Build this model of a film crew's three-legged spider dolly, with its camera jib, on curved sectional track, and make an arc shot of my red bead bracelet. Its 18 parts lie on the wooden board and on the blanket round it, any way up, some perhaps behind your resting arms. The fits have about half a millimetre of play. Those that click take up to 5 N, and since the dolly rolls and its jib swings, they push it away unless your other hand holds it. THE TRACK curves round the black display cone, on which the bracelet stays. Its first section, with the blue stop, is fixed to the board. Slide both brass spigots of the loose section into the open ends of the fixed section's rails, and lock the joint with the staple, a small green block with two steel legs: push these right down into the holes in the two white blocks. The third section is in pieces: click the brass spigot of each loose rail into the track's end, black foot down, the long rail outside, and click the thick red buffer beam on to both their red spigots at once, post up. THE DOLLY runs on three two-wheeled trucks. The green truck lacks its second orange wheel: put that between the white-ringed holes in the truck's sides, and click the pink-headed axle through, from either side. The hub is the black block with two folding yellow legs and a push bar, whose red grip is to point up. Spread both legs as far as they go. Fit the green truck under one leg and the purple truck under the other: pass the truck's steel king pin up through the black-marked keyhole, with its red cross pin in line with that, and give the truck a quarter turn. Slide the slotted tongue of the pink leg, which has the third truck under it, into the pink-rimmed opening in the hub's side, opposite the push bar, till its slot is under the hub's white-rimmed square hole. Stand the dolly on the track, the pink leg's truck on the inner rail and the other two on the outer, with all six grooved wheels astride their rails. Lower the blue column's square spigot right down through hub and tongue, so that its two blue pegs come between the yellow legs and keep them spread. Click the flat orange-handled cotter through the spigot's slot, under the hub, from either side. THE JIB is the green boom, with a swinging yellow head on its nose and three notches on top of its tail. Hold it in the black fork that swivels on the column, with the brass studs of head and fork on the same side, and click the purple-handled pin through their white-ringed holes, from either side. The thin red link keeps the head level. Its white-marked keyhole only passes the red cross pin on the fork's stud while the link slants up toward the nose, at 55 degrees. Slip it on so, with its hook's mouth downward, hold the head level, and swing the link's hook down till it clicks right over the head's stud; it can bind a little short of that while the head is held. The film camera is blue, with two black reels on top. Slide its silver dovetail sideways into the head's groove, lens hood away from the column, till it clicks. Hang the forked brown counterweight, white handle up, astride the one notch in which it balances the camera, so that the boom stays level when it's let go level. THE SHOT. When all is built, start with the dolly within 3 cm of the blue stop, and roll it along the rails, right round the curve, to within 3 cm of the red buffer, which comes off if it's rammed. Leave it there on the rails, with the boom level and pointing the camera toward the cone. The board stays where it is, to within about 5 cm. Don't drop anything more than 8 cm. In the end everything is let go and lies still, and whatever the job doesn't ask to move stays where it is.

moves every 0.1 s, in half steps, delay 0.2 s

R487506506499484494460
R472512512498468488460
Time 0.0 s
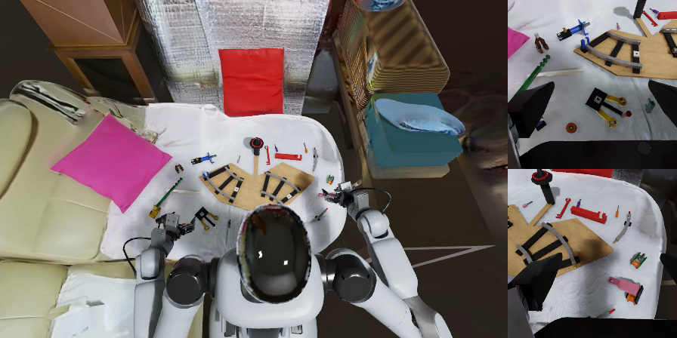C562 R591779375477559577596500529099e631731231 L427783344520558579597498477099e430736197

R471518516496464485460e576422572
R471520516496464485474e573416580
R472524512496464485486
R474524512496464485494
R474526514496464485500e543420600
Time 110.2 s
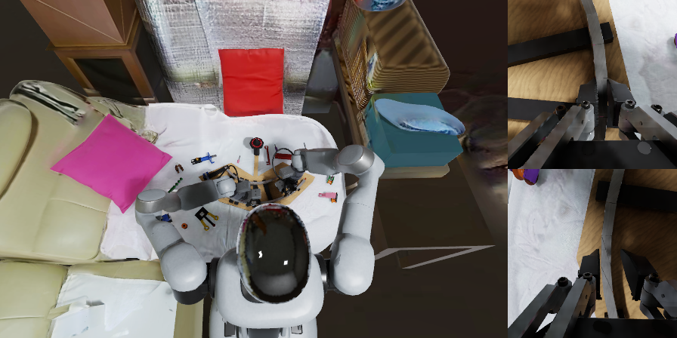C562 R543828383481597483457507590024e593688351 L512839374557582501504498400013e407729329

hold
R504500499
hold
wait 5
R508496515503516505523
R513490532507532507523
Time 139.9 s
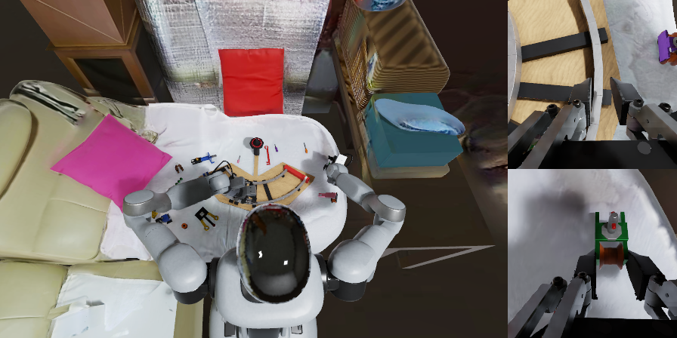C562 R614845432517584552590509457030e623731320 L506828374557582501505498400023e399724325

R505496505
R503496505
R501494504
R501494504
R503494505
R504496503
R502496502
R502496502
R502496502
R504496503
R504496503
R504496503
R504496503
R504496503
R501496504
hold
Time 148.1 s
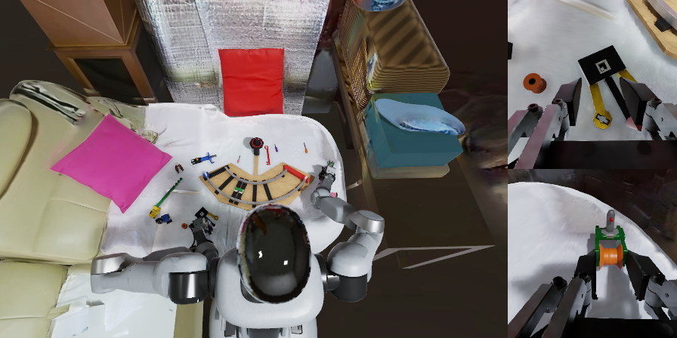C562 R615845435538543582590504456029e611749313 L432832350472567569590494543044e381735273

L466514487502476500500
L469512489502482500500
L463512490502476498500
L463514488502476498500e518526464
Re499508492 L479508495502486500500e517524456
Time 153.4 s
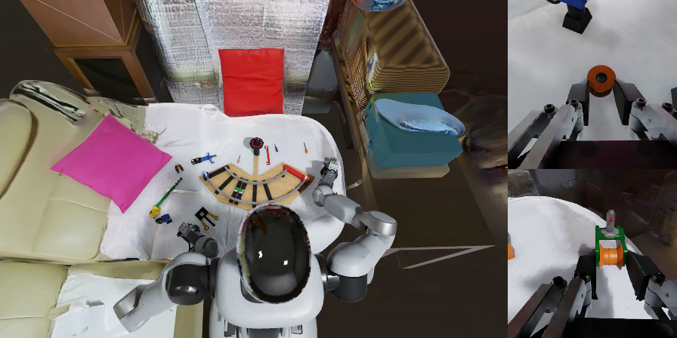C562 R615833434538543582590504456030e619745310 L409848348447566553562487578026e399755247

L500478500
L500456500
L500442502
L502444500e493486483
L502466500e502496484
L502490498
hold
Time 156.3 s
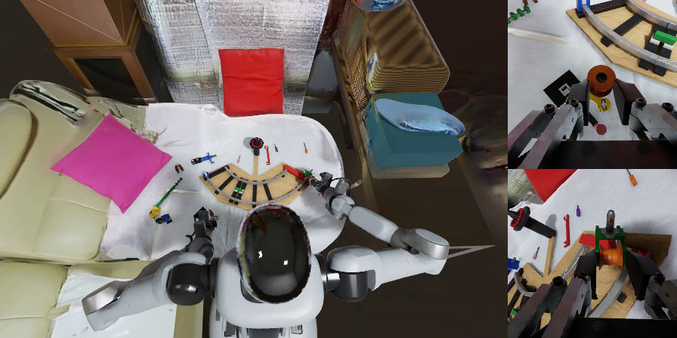C562 R573814403466556575580560491030e644722285 L449816357500566575600494505026e383735250

R457484467495488519490 L541480510500524502490
R457488465495488519490 L541484508500524502490
R444482459494484525490e500506484 L551482512500530502490
R457488467495486519490e500508486 L539484510500524502490
R458488469497488520490 L539484510500524502490
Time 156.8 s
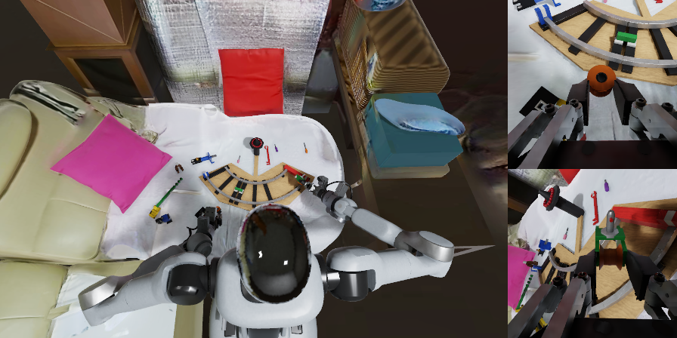C562 R560810393446551566567574498030e645721283 L461812359518567572598495480026e381732254

R449486464496486526490 L549484510500530502490
R459494465495488519490 L539484510502524502490e502506512
R461494466493488519490 L539486510500524502490e502508512
R450488460492484523490 L549484510498528502490
R457492467495488519490 L536484514502522502490
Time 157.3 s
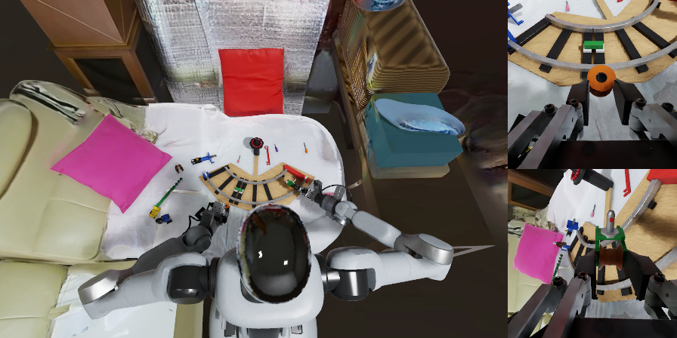C562 R549806385430542558552585502030e644723282 L472809360533568566591496458026e380733259

R459494467495488519490 L539488512500524500490
R450490458494486525490 L549490510498530502490
R459494465495488519490 L536488514502522502490
R459500465493488519490 L539492510500522502490
R449494462494484523490 L547496509498530502490e504506553
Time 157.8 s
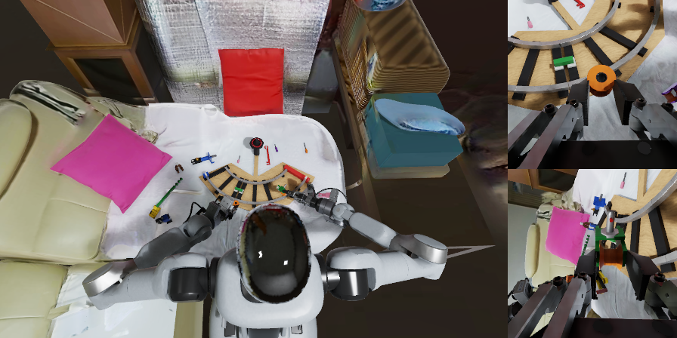C562 R537803375416529546535594504030e642727283 L483805363546568557579498439026e381735266

R457498467495488519490e482536497 L538494514500524500490e500500551
R462500468495488519490e480538497 L532498513501522504490
R460496468495488521490 L539500508499526504490
R460500472495490519490 L539494512500522500490
R478502482496494510490 L517500511500512502490
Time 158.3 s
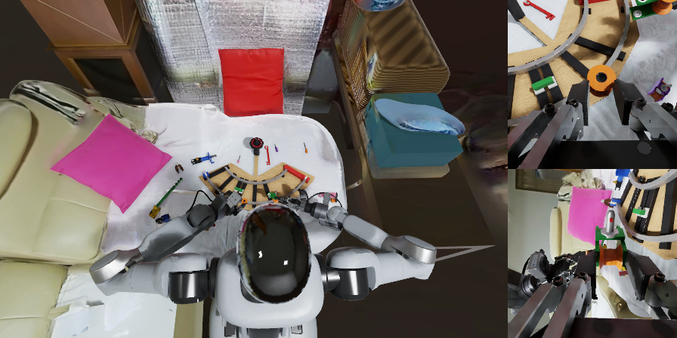C562 R525801367407514534516599503030e638734283 L495804365557570543562498421026e382737276

R484504485497494508490 L514502502500508502490e497488530
R482500483496494510490 L516500498500506500490e497484532
R478500482496494512490 L514500498500506500490
R482500485496494510490 L510500500
R487502490497496506490 L510500500500504502490
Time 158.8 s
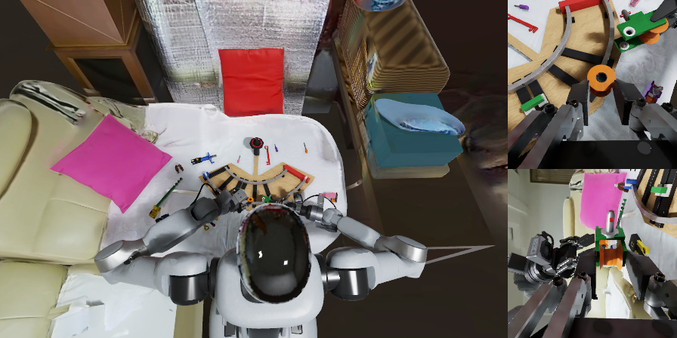C562 R519800362404506528507600502030e635739285 L500803365560570538555498416026e384737283

R489500492499498506490 L510500500e499490522
R489500492499496506490e496500516 L510500500500504500490e496484524
R489502490497496506490e497498520 L506500499
R491500495 L504502499500502500490
R493500495499498504490 L504502499
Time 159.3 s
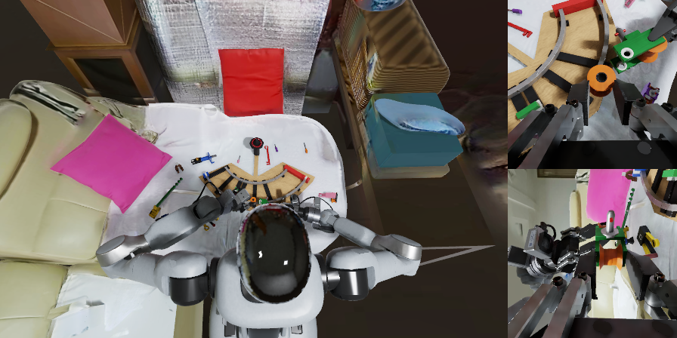C562 R516800359403502525502600500030e633741287 L502803365561570537552499415026e384736287

R494498497 Le498488514
Le498488514
hold
hold
hold
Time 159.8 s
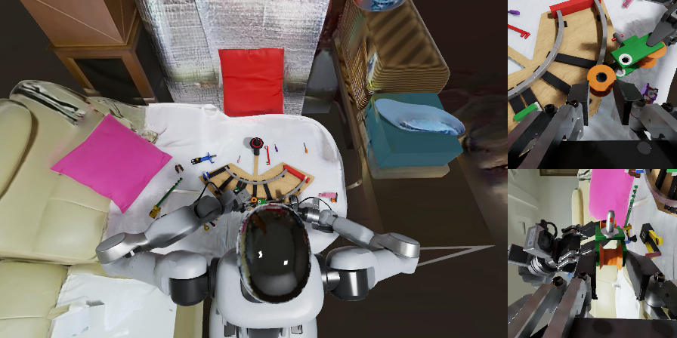C562 R515800359403500524501600500030e632741288 L503803365562570536552499414026e383735288

L500500502493502491490
L502498500487502480490
L497500508485498477490
L497504506485498477490
L502506500492498489490
L500506498
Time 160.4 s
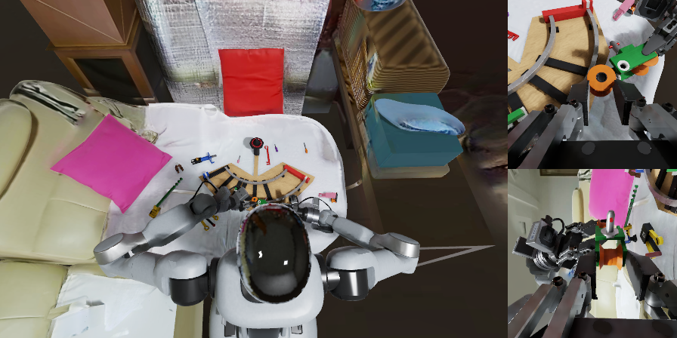C562 R515800359403500524500600500030e632741288 L505802365573562529549482415026e383734288

L509498493e499494508
L509500495e498492510
L502502498
L500504500
L500504500
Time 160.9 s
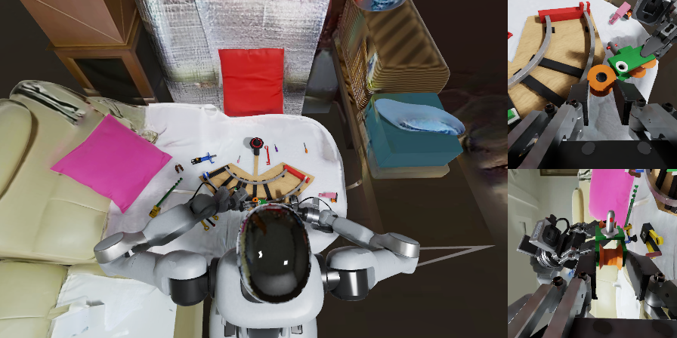C562 R515800359403500524500600500030e632741288 L506803364573562529550481415026e383733289

L502504498503500507490
L503502496508500513490
L507498493510502516490
L511494492510502516490
L515492492508502515490e506496525
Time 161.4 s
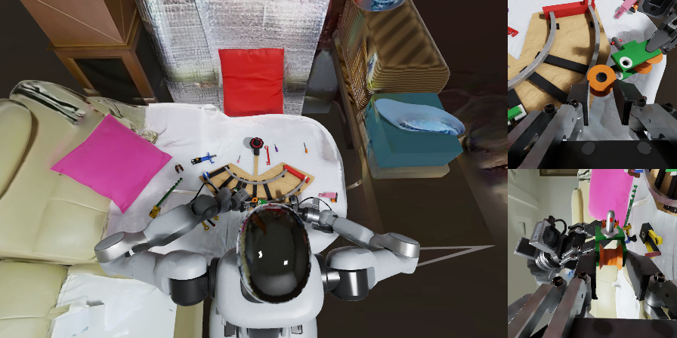C562 R516801359403500524500600500030e632741288 L505804364568566532552489415026e383733290

L518492491508502513490e506494529
L518492489505504507490
L521492485
L525494484
L527494482
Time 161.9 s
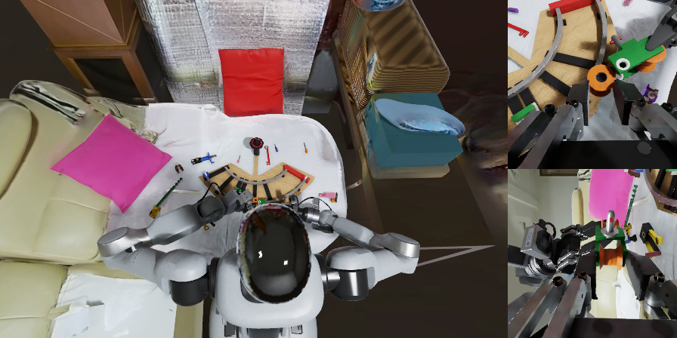C562 R516801359403500524500600500030e632741288 L505804365559572537553500415026e384733294

L500500500500500500490
L500500500
hold
L505500497
L505500497
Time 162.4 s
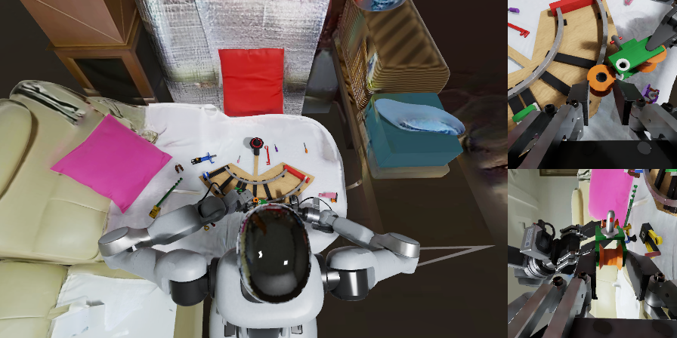C562 R516801359403501524501600500030e632741288 L505804365559572537553500415026e384733293

L503498496494500487490
L501496496488500476490
L499496496484500471490
L499494496484502471490
L505498493490502484490
L507504495
R504504501 L509500493
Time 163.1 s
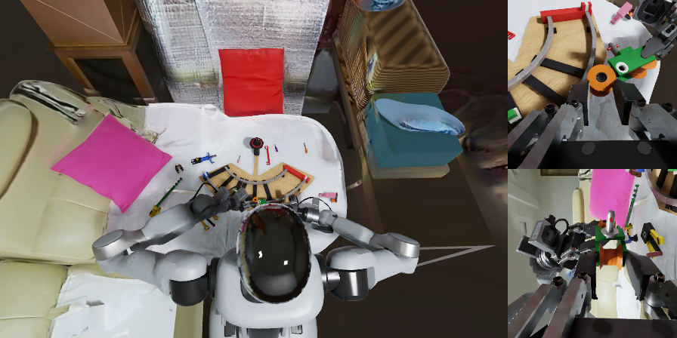C562 R515800359403500524500600500030e632742288 L505803364573562530551481416026e382731290

L507502493
L505504495
L505504495
L505506493
L507504493503500507490
L507502491506500513490
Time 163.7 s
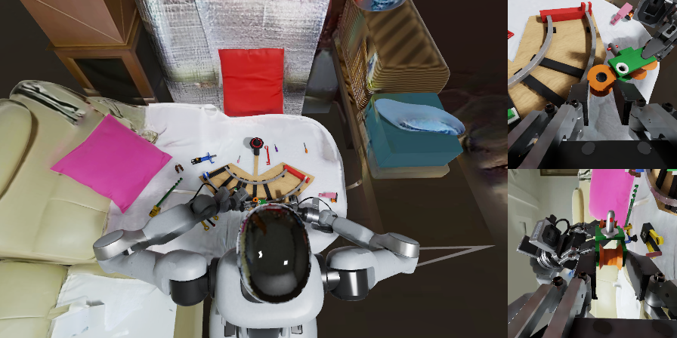C562 R515801359403500524500600500030e632742288 L506803365572562531551482416026e383731291

L508500489508502515490e503496517
L510498489510502516490e503494521
L514498490508502515490
L516498486506502513490
L512498488505502509490
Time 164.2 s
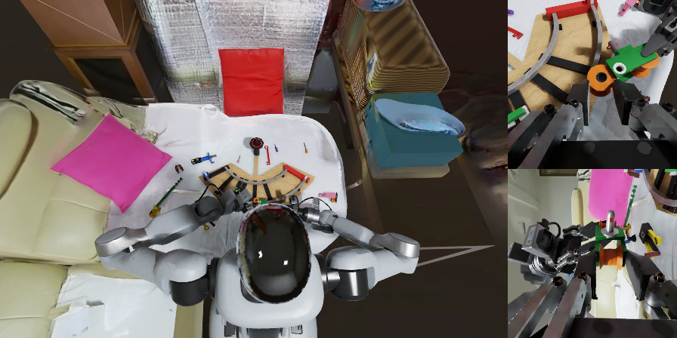C562 R516801359403501524501600500030e632741288 L507803364564569536553494416026e383731294

L512498488
L511498492e501490518
L513500492e501488522
L511500492
L509500493
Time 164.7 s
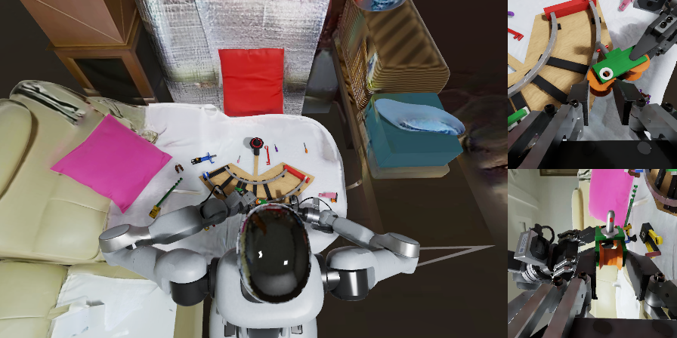C562 R516801359403500524500600500030e632741288 L509803362561570537553498415026e385732296

L505500495
L503500496
L503500496
L503500496
hold
hold
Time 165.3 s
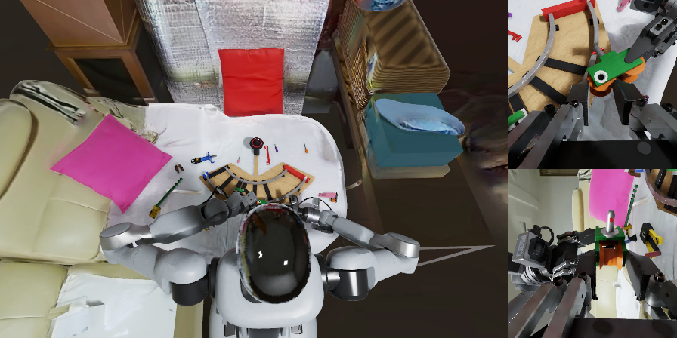C562 R516801359403500524500600500030e632741288 L510803362561570537553498415026e385731298

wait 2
L498500500
L494500501
L496500501500500500514
L495500503500500500510
L498500502500500500508
L497500504
L497500504
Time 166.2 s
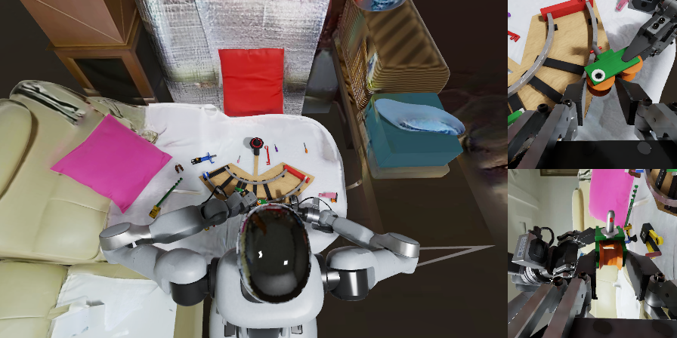C562 R516800359403500524500600500030e632742288 L510803361561570536552498415034e384730297

L497500504
L497500504
L486488496
L476476488
L470464483e472452484
L471458481e472448482
L483474489
L499490494
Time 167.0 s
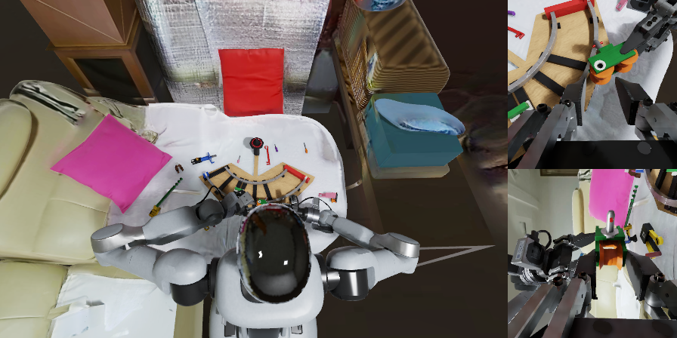C562 R516800359403500524500600500030e632742288 L504797359561570536553498415034e381725295

L503498496
L502498498
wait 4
L494490527500492502510
L484482554498484502510
L480476574500482502507
L484488548500488502500
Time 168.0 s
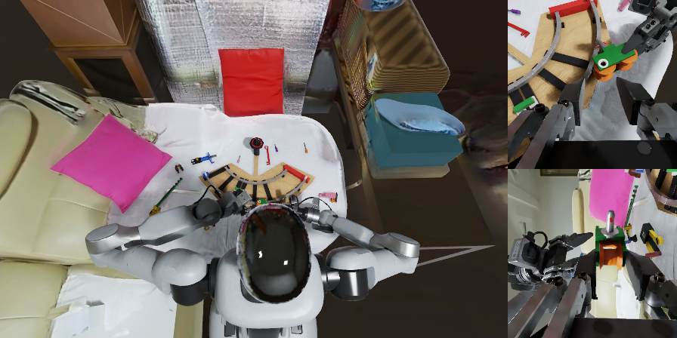C562 R516800359403500524500600500030e632742288 L503794363559571538557497418042e380722295

L486490550500488502500
L480492562497484504500e509490532
L476484579499480504500e512486538
L482492548502488502500
L485498546500488502500
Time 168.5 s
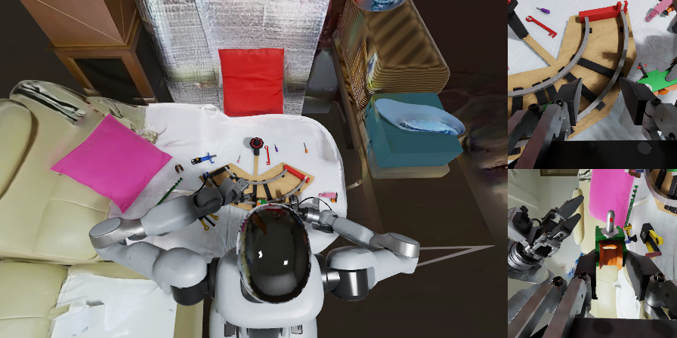C562 R516800359403500524500600500030e632742288 L498791378551573545569497427043e383722302

L479500559497482504500
L476492579499478504500e518488543
L482496550500488502500e509474534
L482498550499488504500
L479502559495482503500
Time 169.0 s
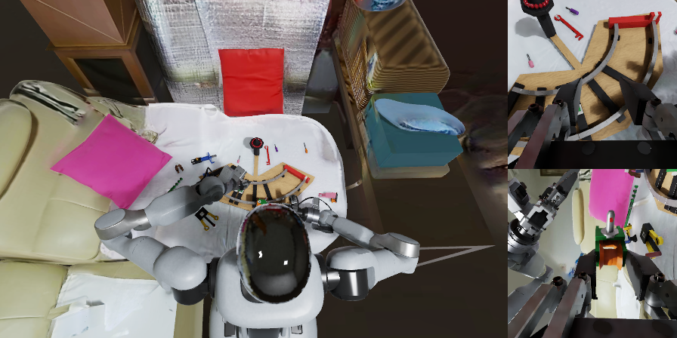C562 R516800359403500524500600500030e632742288 L495790391545574550577497436043e386721308

L478496578498480502500
L480498552500488502500e512476530
L480502550499486504500e511472532
L476506561499482504500
L476504575499480504500
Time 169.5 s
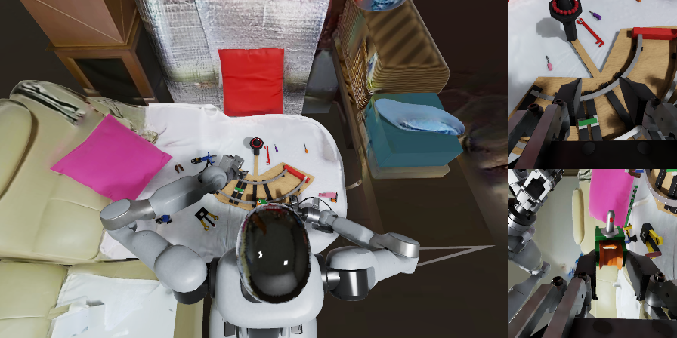C562 R516800359403500524500600500030e632742288 L490790403536577553585497447043e389719316

L478502549498486502500
L482506550500488502500e517476531
L479520559497484504500e526476540
L476520563497484504500
L476538553500486502500
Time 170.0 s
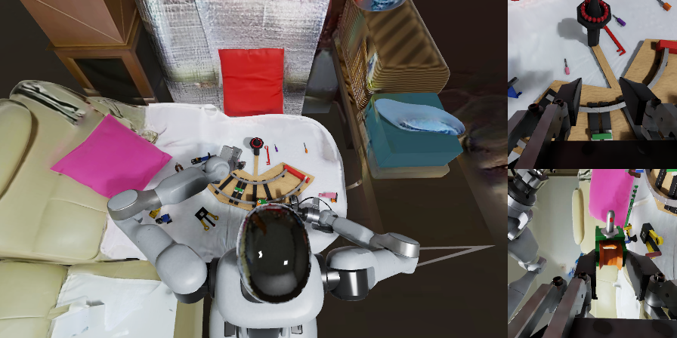C562 R516800359403500524500600500030e632742288 L487792417527578556591497459043e395717323

L479556543500486502500
L485568530497490504500e531510525
L484568528497492504500e529508523
L483566530498492502500
L483572530498490502500
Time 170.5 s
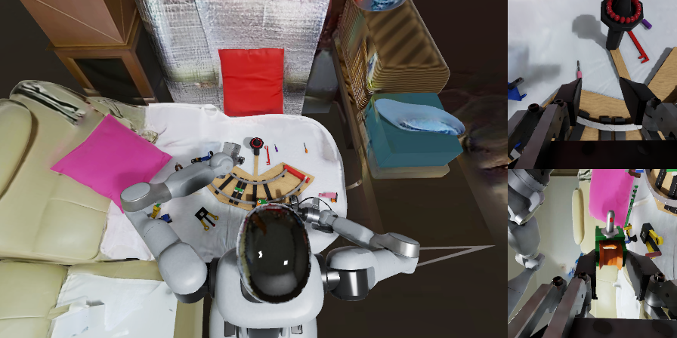C562 R516800359403500524500600500030e632742288 L483806428521579557595498468043e403719330

L487550516500494502500
L487548516500494502500
L488558524500494502500
L489570521498494502500
L486550514498494502500
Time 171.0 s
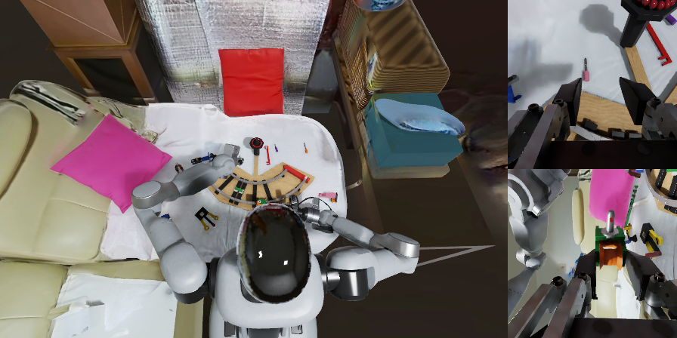C562 R516800359403500524500600500030e632742288 L482818433518579558596498473043e408724333

L486538514500494502500
L492536515
L492538511498496502500
L488532510
L493524509
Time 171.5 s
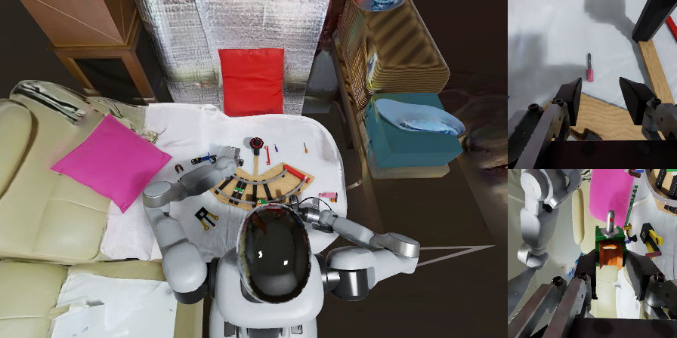C562 R516800359403500524500600500030e632742288 L480829437515580558597499476043e414729335

L493522505
L495518503500498502500
L495516503
L495516503
L493516503500498502500
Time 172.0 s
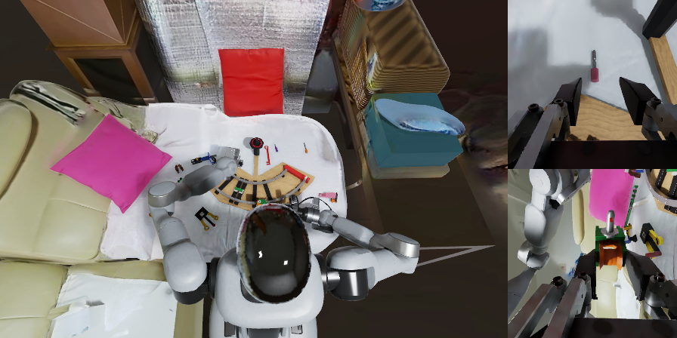C562 R516800359403500524500600500030e632742288 L480833439514581558598499478043e417731336

L496516501
L500510500
L496506499
hold
hold
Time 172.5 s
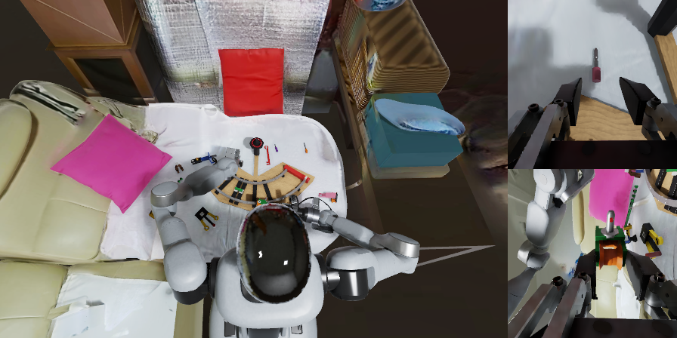C562 R516800359403500524500600500030e632742288 L479835439513581558598500479043e419732336

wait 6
L501520506500498498476
L500534510502498498476
L497538508502500500483
L495530509500500500495
L496522512
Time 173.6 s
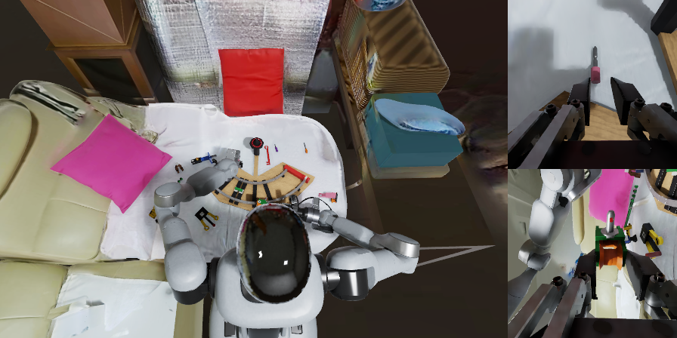C562 R516800359403500524500600500030e632742288 L480840440514580559598499479021e422734336

L498516512
L496514510
L497512508
L497508506
L499508506
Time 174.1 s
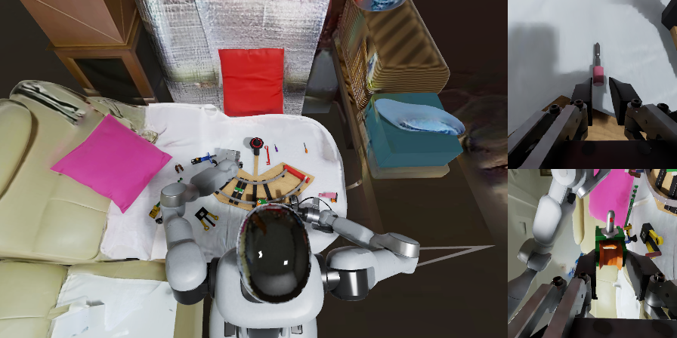C562 R516800359403500524500600500030e632742288 L480845443514580558598499479021e427736337

L501510508
L501510506
L500506502500498500480
L496506497500498500480
L496506497500500502489
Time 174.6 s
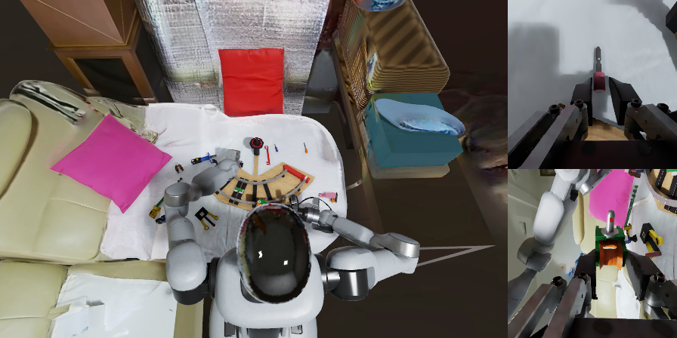C562 R516800359403500524500600500030e632742288 L480846445514580559598499479012e429737338

L496504497500500502490
L497504495500500502490
L497506495498500500490
L497506495
L497504495
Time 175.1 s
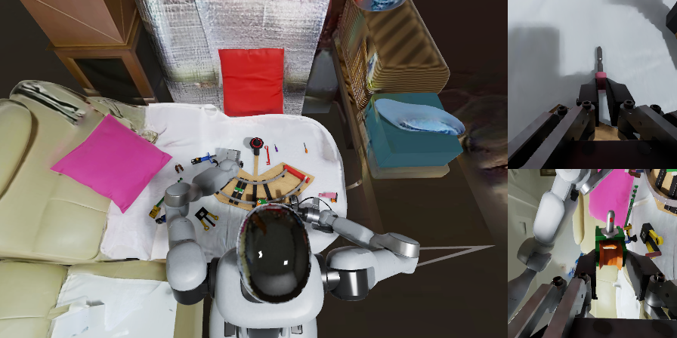C562 R516800359403500524500600500030e632742288 L480846445513579559598499479011e429737338

L497504495
L497504495
L497504495
L497504495
L497504495
L497504495
L497482495
L497460495
L501440504
L511430510
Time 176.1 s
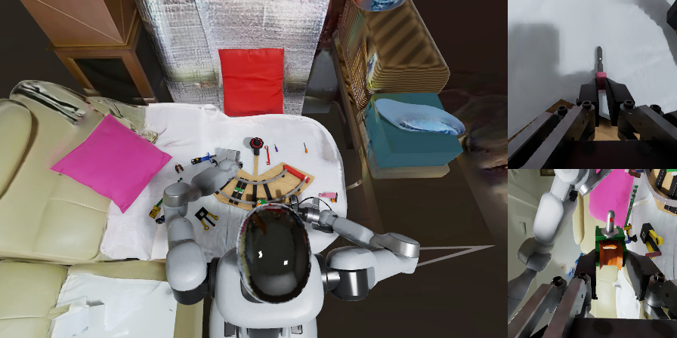C562 R516800359403500524500600500030e632742288 L478844443513581558598499479011e427736337

L511456506
L507482505
L504496503
L502496502
L502496502
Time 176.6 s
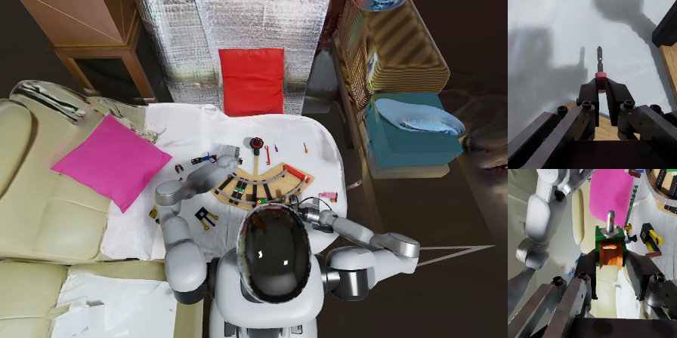C562 R516800359403500524500600500030e632742288 L480836444513580558598499479011e422732338

L501496504
L501496504
L501496504
L502496502
L502496502
L501496504
L501496504
L501496504
L501496504
L501496504
L502496502
L504496503
L502496502
L502496502
L502496502
L502496502
L502496502
L502496502
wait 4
R499494520498510500490 L504488490503514509490
R496488542498520500490 L509476479505528517490
R494488550500524500490 L514470472507534521490
R494492550502524500490 L517472468507536521490
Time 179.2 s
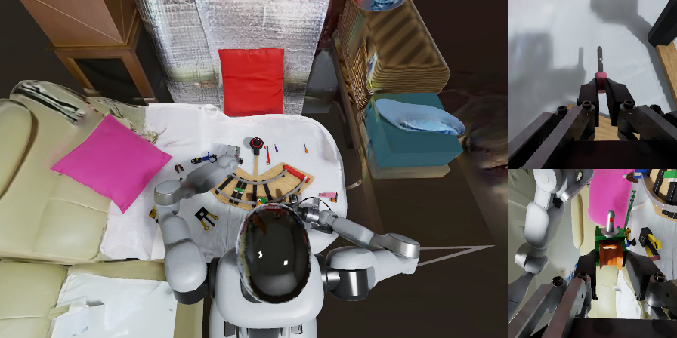C562 R516800363405501531501600499030e632742288 L480833443514579559595505470011e420729338

R493500547500524502490 L519472469505536519490
R493506547500524502490 L515472470505534519490
R494504527500514500490 L515472470505534519490
R499500508 L515472468505536521490
R502498502 L513472468507534521490
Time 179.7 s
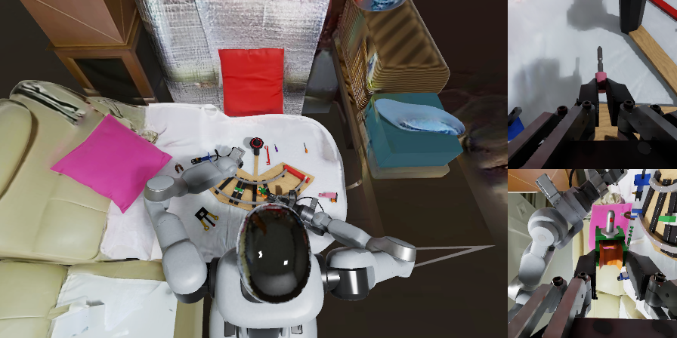C562 R514801374413501549501600499030e630745286 L484825436518579559579524444011e415720339

L513474470507534519490
L513480466507534519490
L511478469507534521490
L513480468507534521490
L512478472509534520490
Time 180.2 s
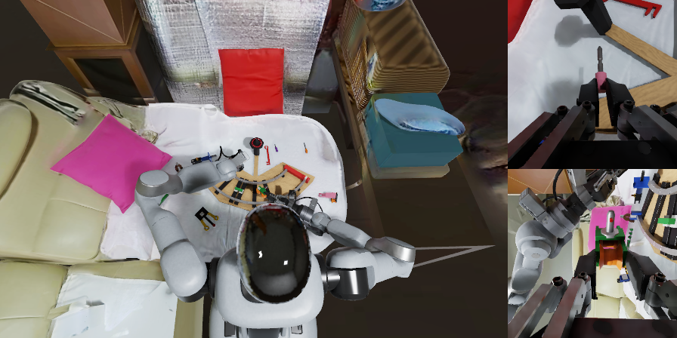C562 R514800375413501549501600499030e630746286 L487817429522578559549543424011e411709340

L509482469509534520490
L509482469509534520490e505448509
L511480469509532520490e509446509
L513480470509534522490
L515482468509534522490
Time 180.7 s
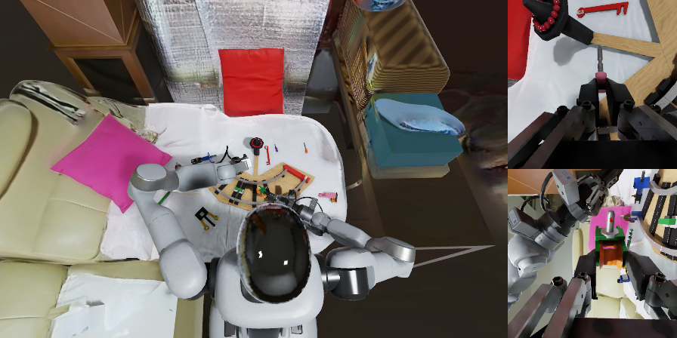C562 R514800375413501549501600499030e630746286 L490811422525577559516557419011e411697341

L513482468509534520490
L513480468509534520490
L511480469509534520490
L513480470509534520490
L509482469509532522490
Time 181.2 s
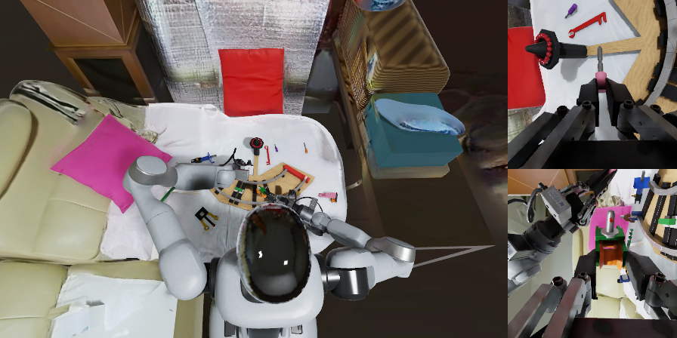C562 R514800375413501549501600499030e630746286 L493806416529576558484564424011e413687343

L511482469511532522490
L511484469511532520490
L509486469511532520490
L509486469513532520490
L511484469513532520490
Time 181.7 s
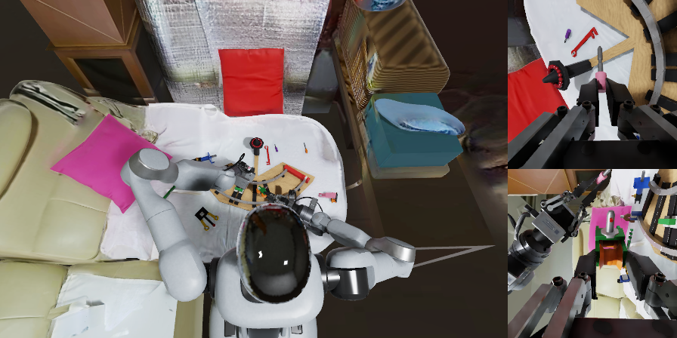C562 R514800375413501549501600499030e630746286 L496800410532576557453565441011e418676343

L509486471513532520490
L508484473513532520490
L509486471513532520490
L509484471515532519490
L509484471515532519490
